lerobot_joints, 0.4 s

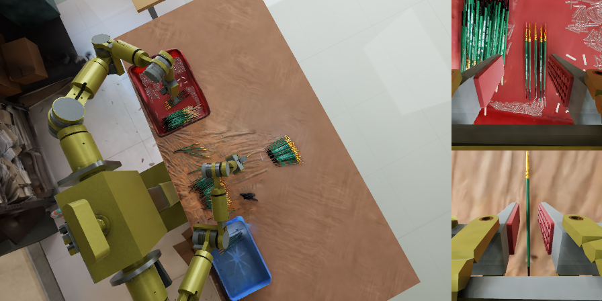R joints -52 114 -155 61 11 -92 -114, 520 -25 23, 28 1 -96, 3 -100 0, 20. L joints -135 -44 144 -115 -74 108 115, 350 434 124, -20 -2 -98, -11 99 0, 48. Camera 426 -26 1287, 4 7 -100, 89 -46 0
{"right_j1.pos": -52.0, "right_j2.pos": 114.5, "right_j3.pos": -155.2, "right_j4.pos": 61.4, "right_j5.pos": 10.6, "right_j6.pos": -91.8, "right_j7.pos": -114.3, "right_grip.pos": 24, "left_j1.pos": -134.8, "left_j2.pos": -44.5, "left_j3.pos": 143.7, "left_j4.pos": -114.7, "left_j5.pos": -73.6, "left_j6.pos": 107.6, "left_j7.pos": 114.5, "left_grip.pos": 58}

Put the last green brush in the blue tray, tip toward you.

{"right_j1.pos": -52.2, "right_j2.pos": 114.5, "right_j3.pos": -155.3, "right_j4.pos": 61.0, "right_j5.pos": 10.5, "right_j6.pos": -91.3, "right_j7.pos": -114.3, "right_grip.pos": 13, "left_j1.pos": -134.8, "left_j2.pos": -44.5, "left_j3.pos": 143.7, "left_j4.pos": -114.7, "left_j5.pos": -73.6, "left_j6.pos": 107.6, "left_j7.pos": 114.5, "left_grip.pos": 62}
